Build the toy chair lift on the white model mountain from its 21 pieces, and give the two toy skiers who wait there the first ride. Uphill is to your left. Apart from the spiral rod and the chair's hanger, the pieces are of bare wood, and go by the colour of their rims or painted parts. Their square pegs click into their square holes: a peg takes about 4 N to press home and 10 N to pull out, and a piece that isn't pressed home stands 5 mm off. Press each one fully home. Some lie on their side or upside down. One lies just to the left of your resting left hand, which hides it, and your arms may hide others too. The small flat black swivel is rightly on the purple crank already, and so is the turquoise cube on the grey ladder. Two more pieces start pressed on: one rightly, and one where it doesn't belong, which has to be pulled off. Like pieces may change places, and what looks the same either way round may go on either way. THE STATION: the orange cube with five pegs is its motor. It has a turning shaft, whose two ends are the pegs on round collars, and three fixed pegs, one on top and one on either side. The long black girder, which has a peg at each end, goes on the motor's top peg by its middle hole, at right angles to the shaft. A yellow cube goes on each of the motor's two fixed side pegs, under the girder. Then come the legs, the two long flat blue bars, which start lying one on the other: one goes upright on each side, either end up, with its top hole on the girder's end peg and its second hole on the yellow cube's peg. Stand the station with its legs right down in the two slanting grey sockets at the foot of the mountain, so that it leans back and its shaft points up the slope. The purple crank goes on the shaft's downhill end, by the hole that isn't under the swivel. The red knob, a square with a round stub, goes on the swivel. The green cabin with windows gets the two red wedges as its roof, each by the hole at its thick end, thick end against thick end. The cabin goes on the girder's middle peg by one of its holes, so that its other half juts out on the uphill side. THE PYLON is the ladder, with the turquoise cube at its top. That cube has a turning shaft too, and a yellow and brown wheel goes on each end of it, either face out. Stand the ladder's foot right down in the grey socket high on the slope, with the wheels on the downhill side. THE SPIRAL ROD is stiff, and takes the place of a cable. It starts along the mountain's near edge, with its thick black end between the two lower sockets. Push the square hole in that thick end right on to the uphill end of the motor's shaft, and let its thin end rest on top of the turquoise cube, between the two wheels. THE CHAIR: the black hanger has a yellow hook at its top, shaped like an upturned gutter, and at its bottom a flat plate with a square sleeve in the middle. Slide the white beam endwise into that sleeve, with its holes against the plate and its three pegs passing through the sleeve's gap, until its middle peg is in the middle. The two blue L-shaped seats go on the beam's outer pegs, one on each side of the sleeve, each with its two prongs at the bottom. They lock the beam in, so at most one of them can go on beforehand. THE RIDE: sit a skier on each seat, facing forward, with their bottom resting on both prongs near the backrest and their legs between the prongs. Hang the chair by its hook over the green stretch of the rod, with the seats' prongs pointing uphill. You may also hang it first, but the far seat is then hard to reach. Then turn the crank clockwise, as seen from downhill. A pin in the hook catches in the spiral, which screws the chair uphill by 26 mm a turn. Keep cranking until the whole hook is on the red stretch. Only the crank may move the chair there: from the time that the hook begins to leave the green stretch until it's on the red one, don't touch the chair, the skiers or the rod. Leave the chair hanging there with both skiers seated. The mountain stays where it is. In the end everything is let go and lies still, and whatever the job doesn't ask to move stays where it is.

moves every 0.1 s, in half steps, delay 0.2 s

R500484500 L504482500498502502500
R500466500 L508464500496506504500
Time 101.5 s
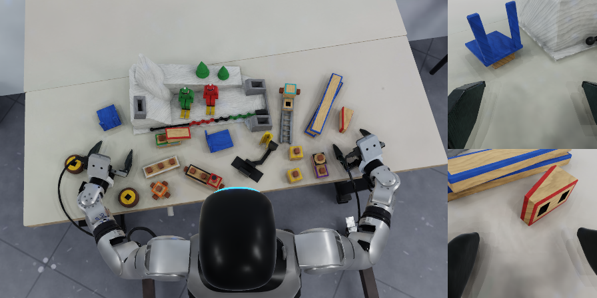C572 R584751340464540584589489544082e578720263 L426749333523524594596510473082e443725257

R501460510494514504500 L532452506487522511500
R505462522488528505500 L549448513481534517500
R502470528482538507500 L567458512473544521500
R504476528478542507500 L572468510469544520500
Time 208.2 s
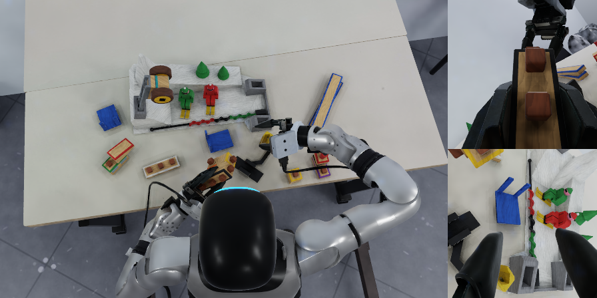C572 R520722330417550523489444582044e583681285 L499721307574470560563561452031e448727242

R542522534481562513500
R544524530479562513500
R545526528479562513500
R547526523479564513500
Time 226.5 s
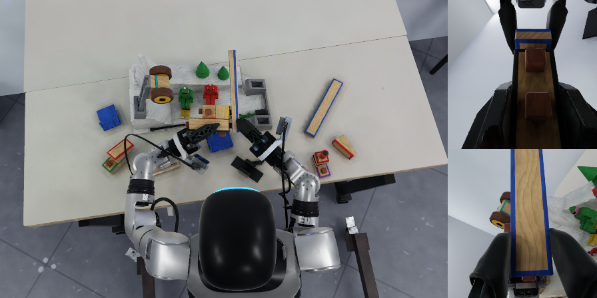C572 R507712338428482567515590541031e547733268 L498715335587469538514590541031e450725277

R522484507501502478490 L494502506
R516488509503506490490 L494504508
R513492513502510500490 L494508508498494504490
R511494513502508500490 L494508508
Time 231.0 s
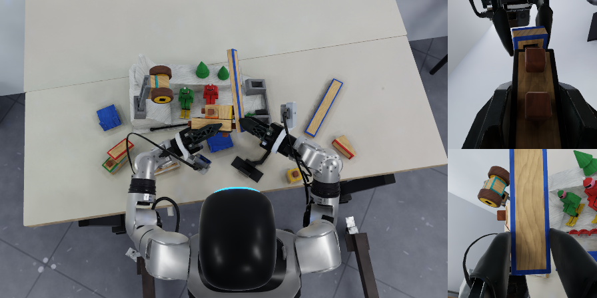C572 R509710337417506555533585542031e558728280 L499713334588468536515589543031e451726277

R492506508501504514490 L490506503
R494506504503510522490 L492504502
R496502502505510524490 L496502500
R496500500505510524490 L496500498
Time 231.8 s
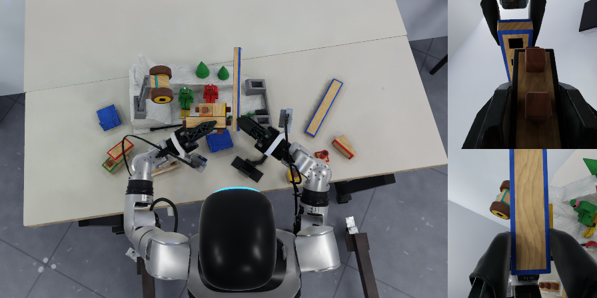C572 R507710338421487560518589543031e551731275 L496716337586471542510590542031e450725277

R472510502504488500490e487498513 L504498496
R470512498502488498490 L506498494
R470512496498488498490 L508498494
R476512493488492499490 L508500492
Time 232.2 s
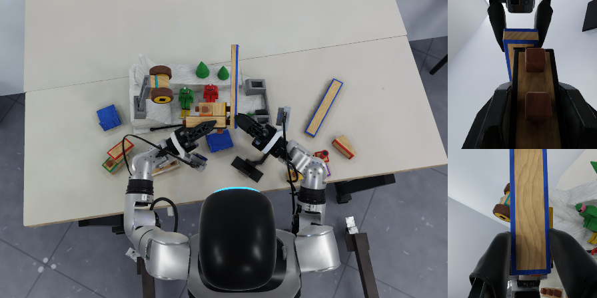C572 R506709340420483558515587546031e550731275 L495715337585470542511590543031e450725277

R478514493480492499490 L508498492
R481510489484492501490 L511496491500506498490
R481508487494490500490 L513496491500506498490
R487508487500494498490 L511496491500506498490
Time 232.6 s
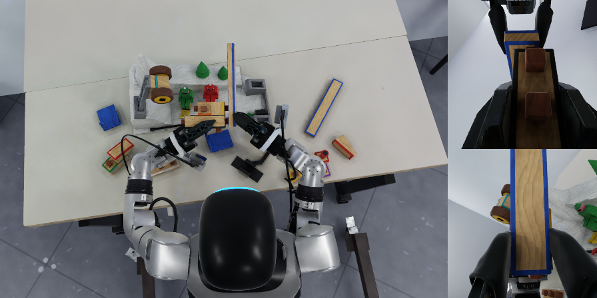C572 R505710341421486559515589542031e549731276 L495715337585470543510590542031e450725277

R495510488500498498490 L513496491500506498490
R499510488500500496490 L511498491500506498490
R499508490 L508496492
R500508492498500498490 L506498494
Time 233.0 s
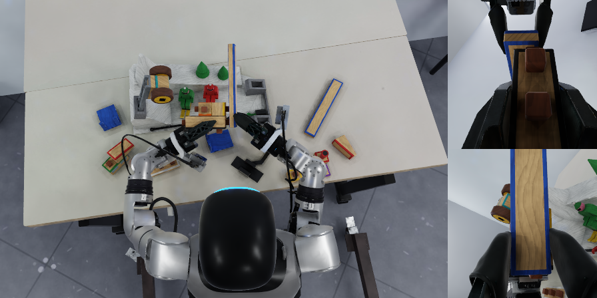C572 R506710340421485559515589542031e549731276 L495715337586470542511590542031e450725277

R502510492498502498490 L504498498
R504510492498504498490
R500508494
R496510496 L496498504
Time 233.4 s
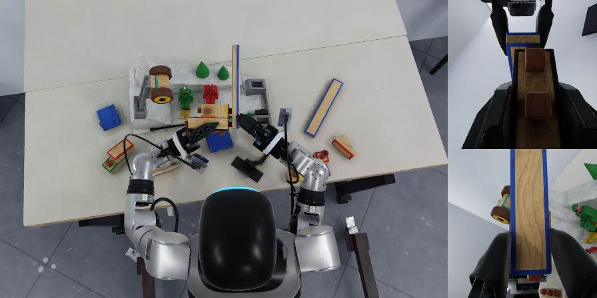C572 R507710339422485561517589543031e549732274 L497715336587470540512590541031e450725277

R494510498 L496498506
R494510498 L496500504
R494510498 L496500504
R494510498 L496500504
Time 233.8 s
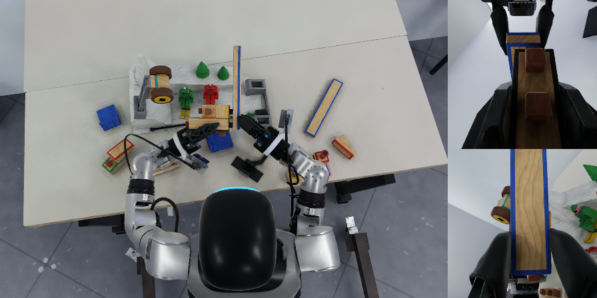C572 R508710339423485562518588543031e549732274 L497715335587470539513590541031e450725277

R496510498 L496500502
R496508498
R496506500
R496502500
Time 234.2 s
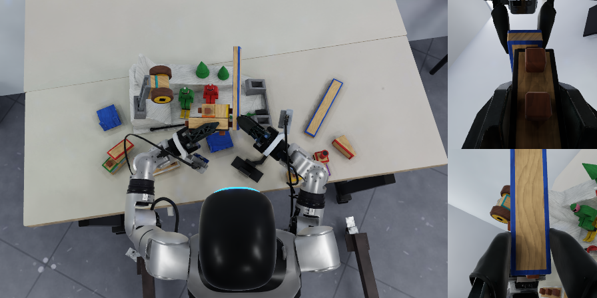C572 R507710339423486562518589543031e549732273 L497715336587469540513590542031e450725277

hold
hold
hold
R510500501
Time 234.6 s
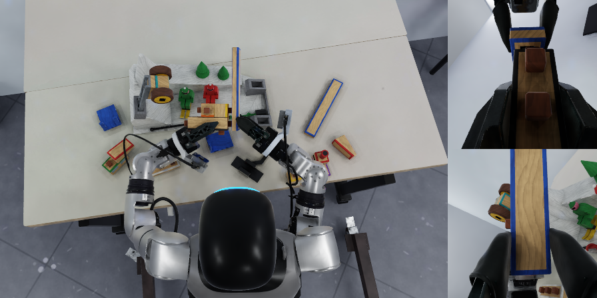C572 R507711339422487562518589542031e549732273 L497715336586470540512590542031e450725277

R518500499500502500490
R524494501500498492490
R526486503499496486490
R526480507499494478490
R522478507497492478490
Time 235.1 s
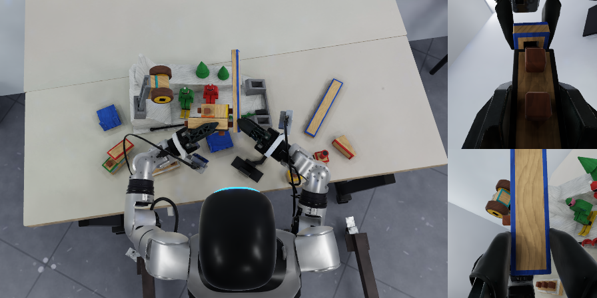C572 R508712338420491560521588542031e551731274 L497715336587470540513590542031e450725277

R514484507497494480490
R510490505499496486490
R504498504500498494490
R500502504
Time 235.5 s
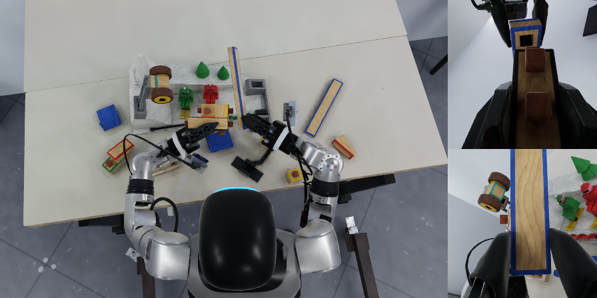C572 R511710339417504556532585542031e556728281 L497715336587470540513590542031e450725277

R496502504
R496502506
R500500506
R506496506
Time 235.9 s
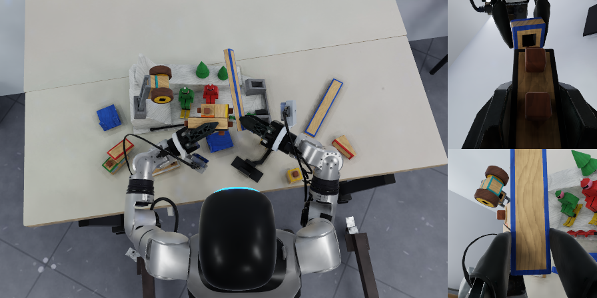C572 R509711339416506554533584542031e556727281 L497715336587469540513590542031e450725277

R508494506
R508494506
R510494507
R510494507
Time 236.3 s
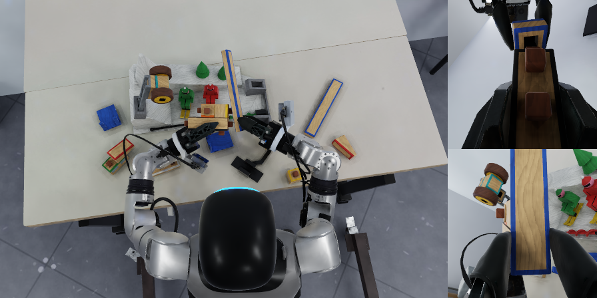C572 R508711338416506553533584543031e556728281 L497715336587469540513590542031e450725277

R508494506e492502502
R508496504e492502502
R504500502
hold
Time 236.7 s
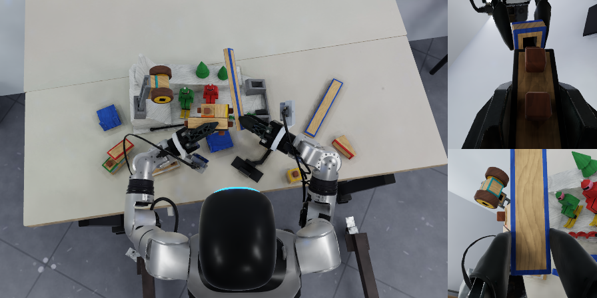C572 R509711339416505555533585542031e555728281 L497715336587469540513590542031e450725277

hold
hold
hold
hold
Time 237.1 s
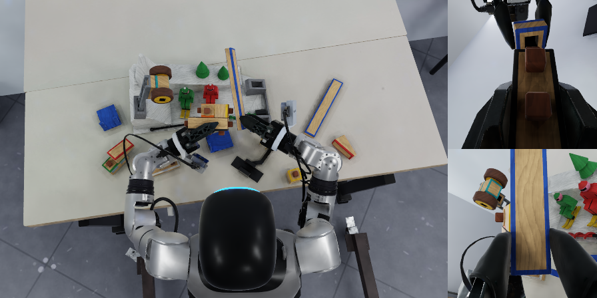C572 R510711339417505555533584542031e555728281 L497715336587469540513590542031e450725277

hold
R498496502500502502490
R496496502498502504490
R492496502
R492496502
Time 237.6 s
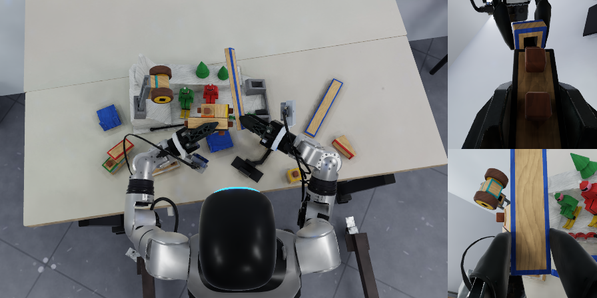C572 R509711339417505555533584542031e554728281 L497715336587469540513590542031e450725277

R490498499
R490500497
R492506498
R494510500
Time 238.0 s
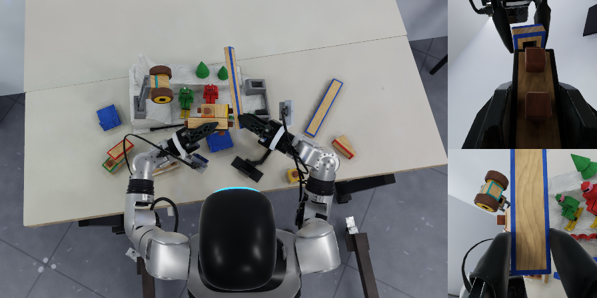C572 R508711340417504556533585541031e553728281 L497715336587469540513590542031e450725277

R496516498
R496518498
R498520498
R498520498
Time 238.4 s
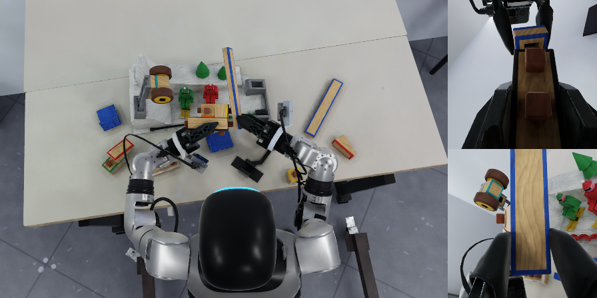C572 R508712340417503556532585542031e553729281 L497715336587470540512590542031e450725277

R498520498500502506490
R496518498499506514490
R494514500499508520490
R494512502499510520490
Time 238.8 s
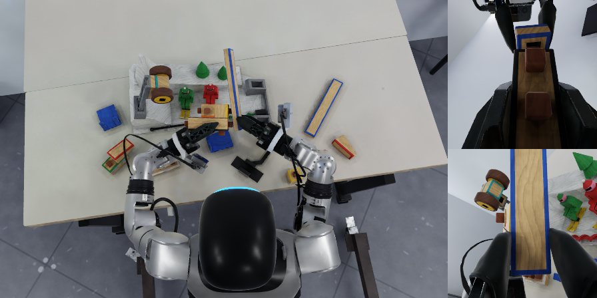C572 R508713339417499556528586543031e552730279 L497715336587470540512590541031e450725277

R494510502499510522490
R496508502501510522490
R496508500499506514490
R494506498
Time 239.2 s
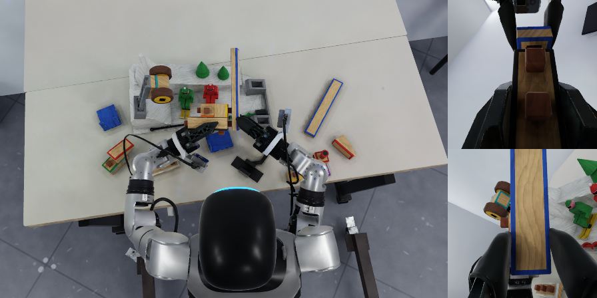C572 R507713340422487561518589542031e548732274 L497715336586470541512590542031e450725277

R492506498
R492506496
R492508496
R492506496
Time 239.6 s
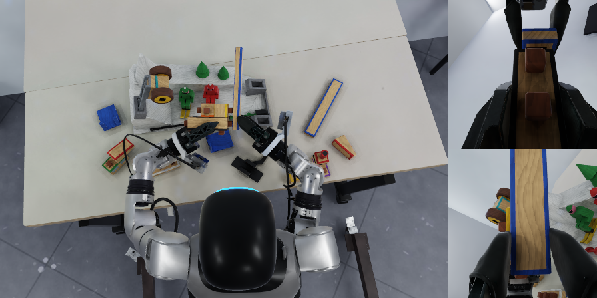C572 R508713340424483563516589542031e547733272 L497715336586469540513590542031e450725277

R494506496
R494506496
R494506496
R496504498
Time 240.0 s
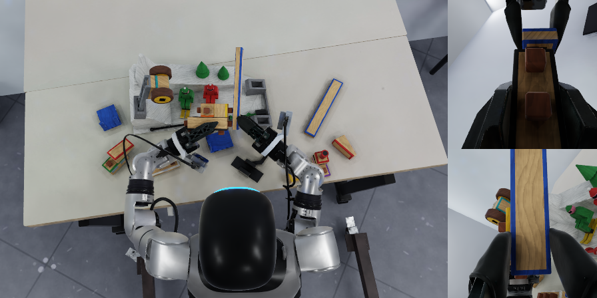C572 R508713340425483564516589542031e547733272 L496715336586470540512590542031e450725277

R496504498
R496502498
R496502498
R498502498
R498502498
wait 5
R508498498
R518494499
R522480497499494486490
R524464501499492474490
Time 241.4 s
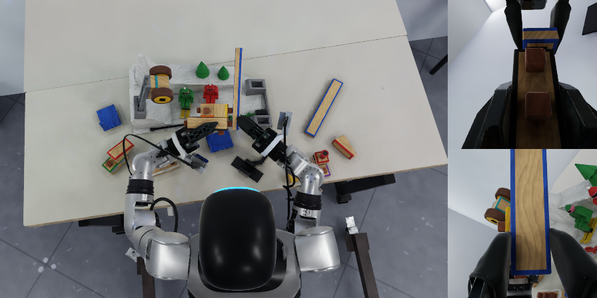C572 R508714340424484563516590541031e548732273 L497715336587470540512590542031e450725277

R520458503500490468490
R516458503499490472490 L498504504
R510474505499496486490 L498504504
R506486506 L498506504
